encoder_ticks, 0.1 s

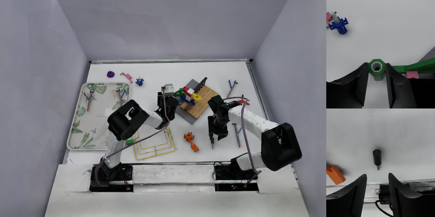R joints 22 80 46 -53 1 27, 173 -219 59, 5 1 -100, -8 -100 -1, 37. L joints -48 119 56 47 -56 -9, 418 51 86, 97 16 -17, 15 -99 -7, 28. Camera -173 54 959, 50 0 -87, -1 -100 0
2298,2953,2568,1450,2056,2350,37,1505,3397,2684,2579,1413,1946,28

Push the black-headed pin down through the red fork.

2315,2923,2491,1563,2090,2357,37,1505,3397,2684,2579,1413,1946,0
